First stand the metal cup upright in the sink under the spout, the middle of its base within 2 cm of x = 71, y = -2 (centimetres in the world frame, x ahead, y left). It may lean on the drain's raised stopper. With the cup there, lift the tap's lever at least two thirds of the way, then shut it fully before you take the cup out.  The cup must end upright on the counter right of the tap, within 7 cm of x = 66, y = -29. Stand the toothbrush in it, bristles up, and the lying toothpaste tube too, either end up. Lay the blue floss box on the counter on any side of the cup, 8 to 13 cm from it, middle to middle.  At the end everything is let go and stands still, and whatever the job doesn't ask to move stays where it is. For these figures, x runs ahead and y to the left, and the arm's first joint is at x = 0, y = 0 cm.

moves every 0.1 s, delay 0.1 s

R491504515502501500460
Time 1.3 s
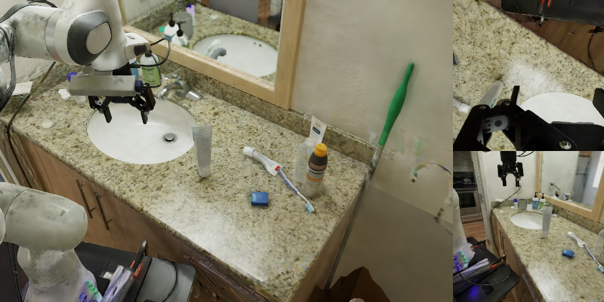C545 R436668437505600497401506512088e386600328

R482508529505502500460
R465515557509504500460
R450522578513506500461
R441527593515508500470
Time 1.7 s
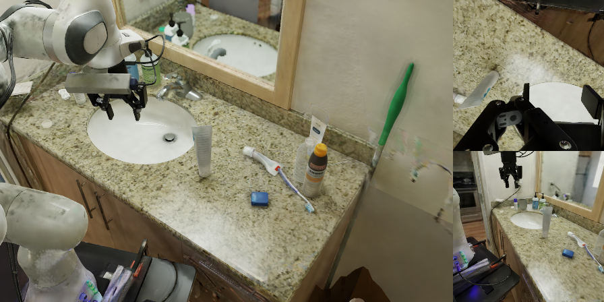C545 R431670446506600503401506513061e387598331

R437529599515509500480
R441528594514509500489
R446527589513508501500
R450523586512508501500
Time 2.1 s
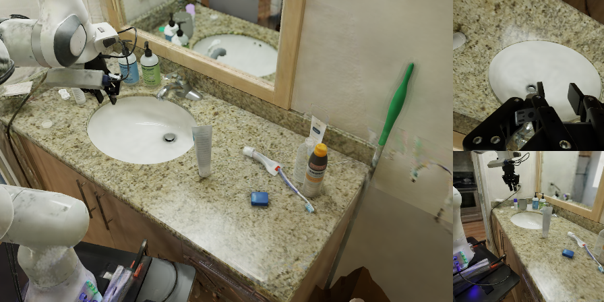C545 R413678474509598519402505520035e389592344

R451520586512508502500
R451519588512508502500
R452519589512507501500
R454520589513507500500
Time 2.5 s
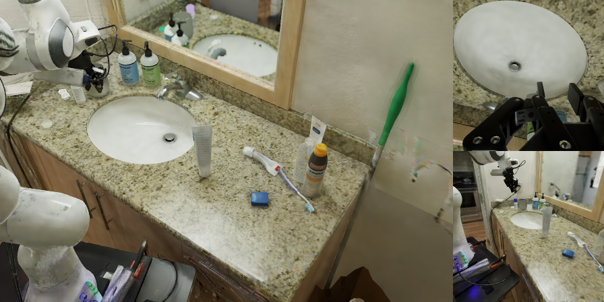C545 R397684497510594532404501527035e390588363

R456521590513507500500
R456521590513507500500
R456520590512507501500
R456519590513507501500
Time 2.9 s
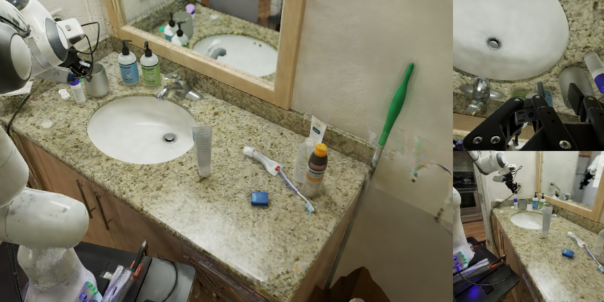C545 R384690520514589543405499533035e392590385

R456519591513507502500
R455521591513507502500
R455524591513507501500
R467529583510506500500
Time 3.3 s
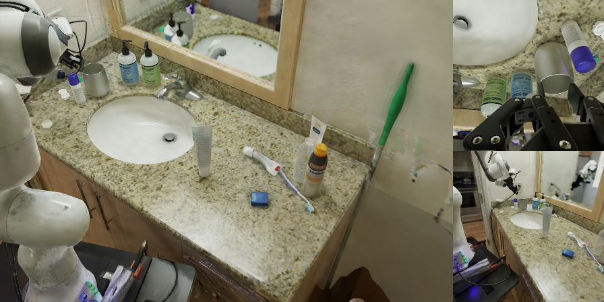C545 R371696543516583553407494538035e394597408

R479533575508505499500
R494532560505504499500
R505529547504503499500
R508516530503502498500
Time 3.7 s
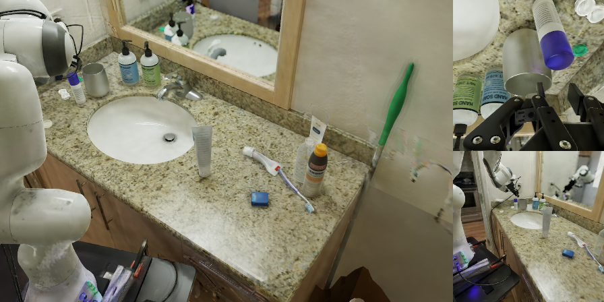C545 R364707561518580558409491540035e392609425

R507504518
R502495511
R500492507
R500493506
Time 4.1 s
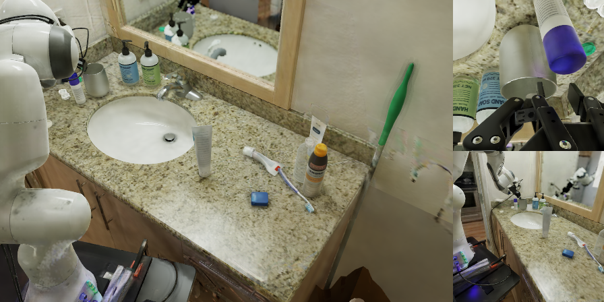C545 R365711565518579558409491541035e392613429

R501494505
R502495504
R502495504
R502496504
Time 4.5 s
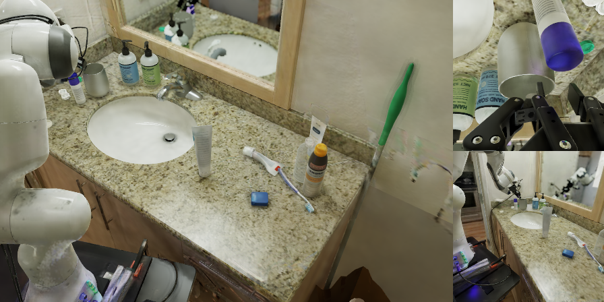C545 R365710566519579558409491541035e392613429

R501497502
R501498501
hold
hold
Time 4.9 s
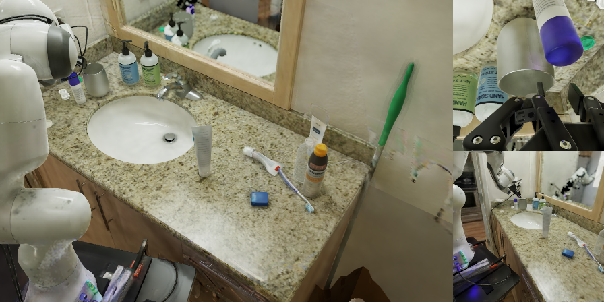C545 R366709567520578559409491541035e391614430

hold
R502508506
R504516513499500500500
R505523519
R505528523
R503523519
R500516515
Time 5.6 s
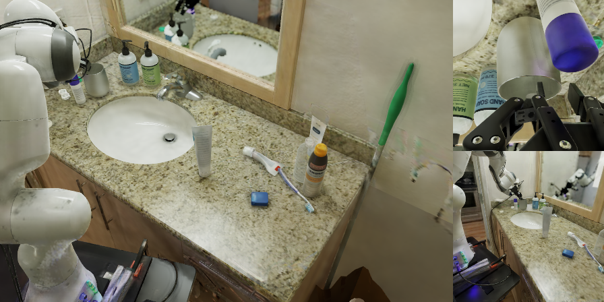C545 R368715570520578559410492543035e391617433

R498508510
R497502507
R497501505500498500464
R498501504500498500464
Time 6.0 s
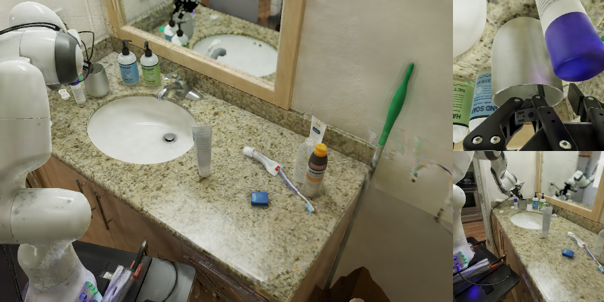C545 R368717572520578559410491543034e391620435

R499502503500498500467
R499503502500498500476
R499500501500498500486
R499497500500499500493
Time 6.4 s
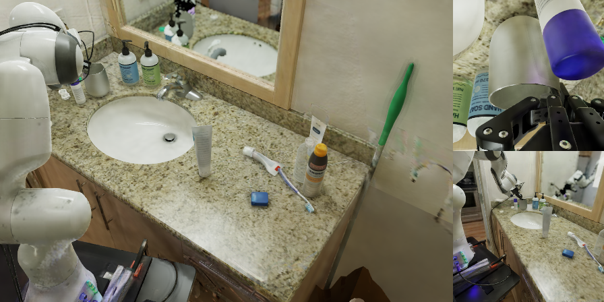C545 R368717573520578559410492542007e391621436

R499497500500499500493
R499497500500499501493
R499497500
R499497500
R500497500
R500497500
R500498500
R501498499
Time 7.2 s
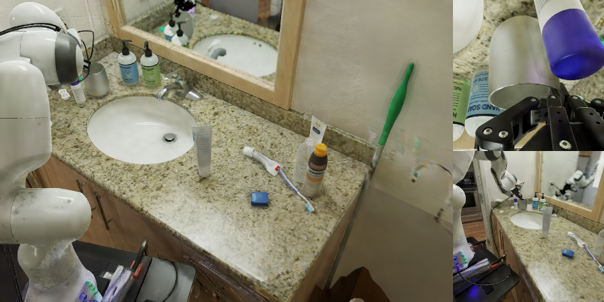C545 R367717573520578559409492541007e391621436

R501498499
R501498499
hold
R499499498
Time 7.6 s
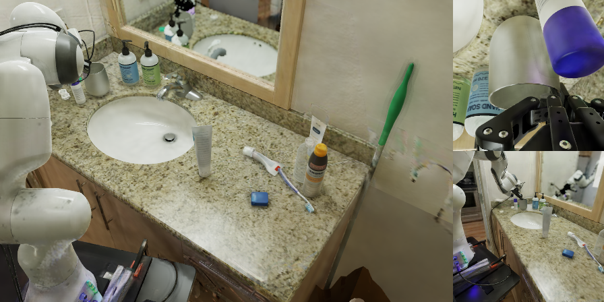C545 R368717573519578559409491541007e391621436

R499499498
R499499498
R499499498
R499499498
R499499498
R499499498
hold
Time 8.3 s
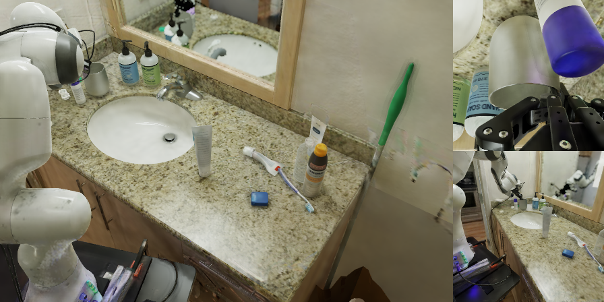C545 R368717573519578559409491541007e391621436

hold
R501500498
R501500498
R501501498
R501501498
R501501498
R508487496
R514474494
R534463480499502499493
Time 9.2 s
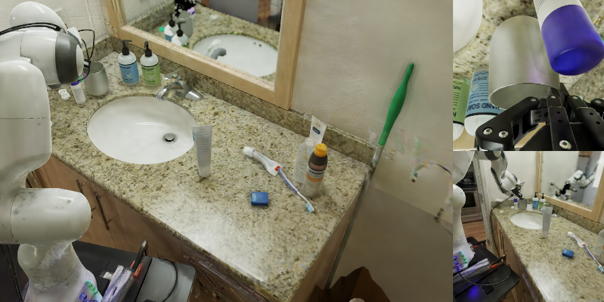C545 R368715573518578559409490541007e392619434

R553459466499503498493
R567469438499505497493
R572480414500506497493
R568493403500507498493
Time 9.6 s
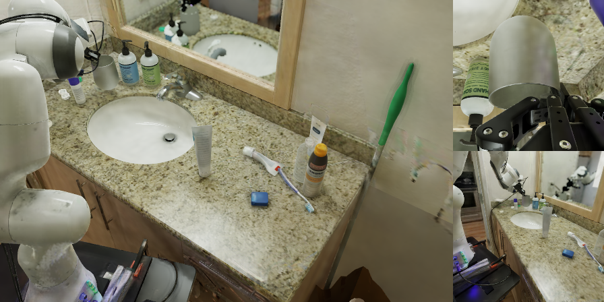C545 R382705565522578558411492544007e396610426

R565500401501508498493
R559515410501508499493
R555527422502507499493
R547546444502505500493
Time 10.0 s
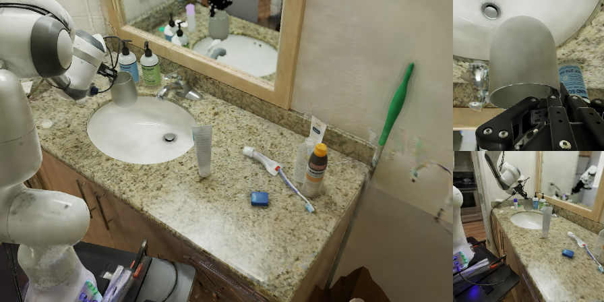C545 R403707539529578555414497550007e399598410

R540561463502503502493
R531572488502502503493
R524579508502501503493
R523578530502500503493
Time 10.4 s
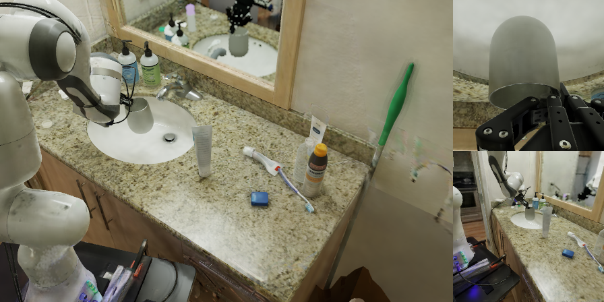C545 R416723524532577555415498553007e402599410

R524575548502499503493
R528560561502499503493
R529547568502499503493
R527534568502498503493
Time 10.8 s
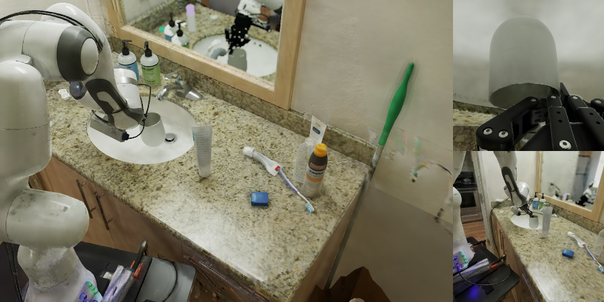C545 R424742531533578554416498555007e406610424

R525526565502497502493
R518522552502497502493
R513521540501497501493
R506523527
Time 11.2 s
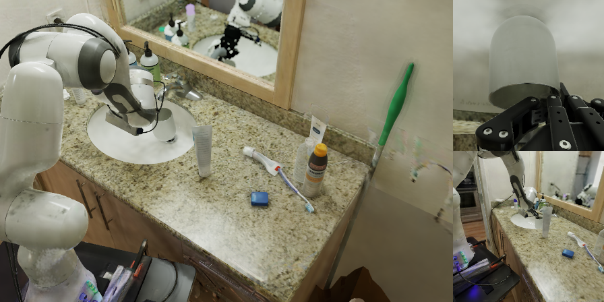C545 R432748545532577555416496555007e411620433

R502525519
R500522514
R500518512
R500512511
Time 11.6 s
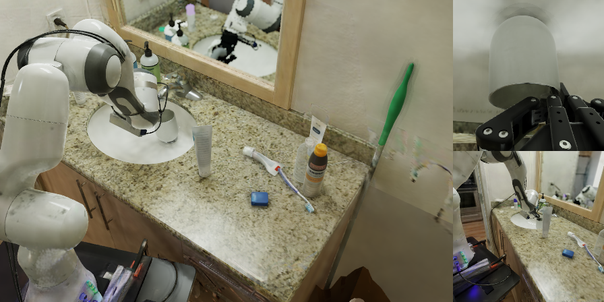C545 R433752547532578554416496555007e412625436

R500509511
R499507511
R499507510
R499507510
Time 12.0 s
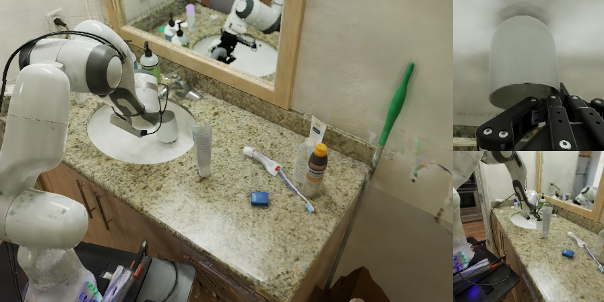C545 R433753548532578554416496555007e412626437

R500507508
R501506506
R501503504
R501502501
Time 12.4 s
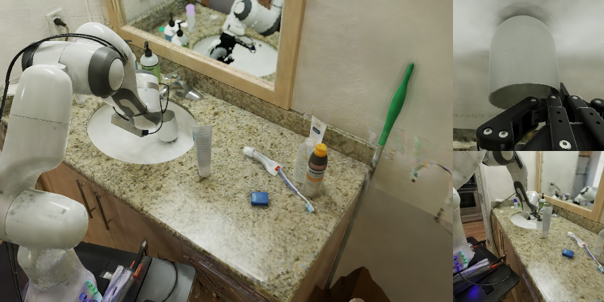C545 R432754550531577556415496552007e413628438

R501502498
R500503497
R500503497
R500503497
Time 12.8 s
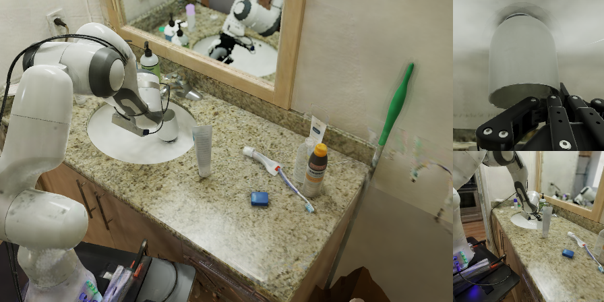C545 R433754551530577556415495552007e413629439

R500502497500501500540
R499502497500501500540
R499502497500501500540
R499499498500500500532
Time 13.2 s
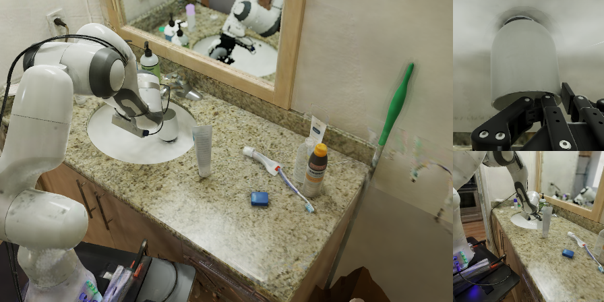C545 R433755550530577556415495553022e413629439

R495485492500500500523
R491474484500500500514
R482460467500500500505
R474448450
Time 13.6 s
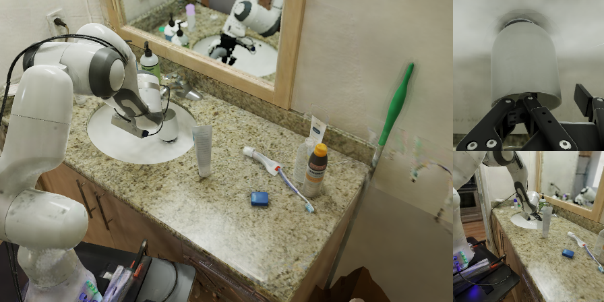C545 R432755549530577556415494553050e412627438

R467435436
R465426426499501498500
R480426439498501498500
R496431455497502497500
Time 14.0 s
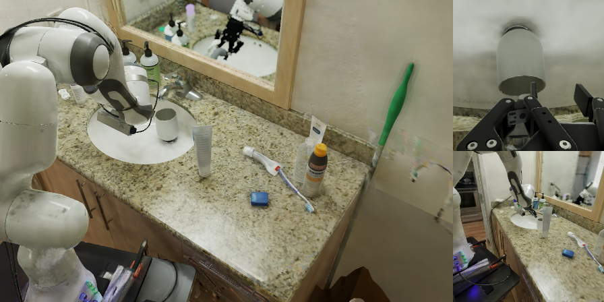C545 R423740538527578556415492552050e408613428

R512442474495501496500
R521453487495501497500
R522460495494500498500
R523463500494499498500
